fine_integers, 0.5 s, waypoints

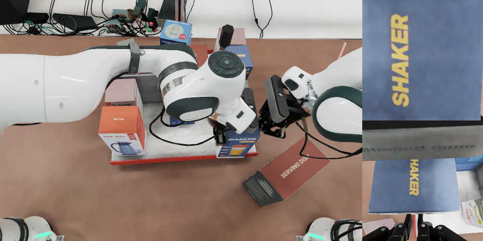R 320 -239 283, -1 43 -90, 100 2 0, 14. L 317 -120 243, 2 -12 -99, -100 -3 -1, 55. Camera 23 10 926, 44 -1 -90, 0 -100 2
31953,-23880,28298,-19531,-19959,-4345,1448,31725,-11969,24304,21941,-21394,1469,5532

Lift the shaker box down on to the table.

23802,-12138,29359,-18035,-20648,-4435,1405,21779,-3793,26259,22880,-19923,2551,5556
